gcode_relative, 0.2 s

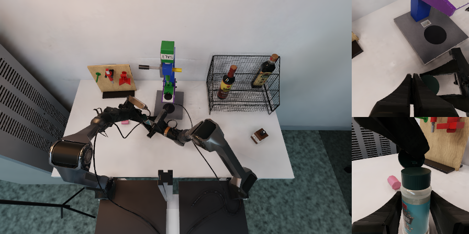R 334 145 54, 50 85 -17, 86 -51 0, 38. L 354 171 117, 52 -38 -76, -60 -80 -1, 0. Camera -110 0 965, 46 -2 -89, 0 -100 2

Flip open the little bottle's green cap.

T1 G91 G1 X0.0 Y0.0 Z0.0 A0.0 B0.0 C0.0 S21.9
T2 G91 G1 X-2.7 Y-6.9 Z4.3
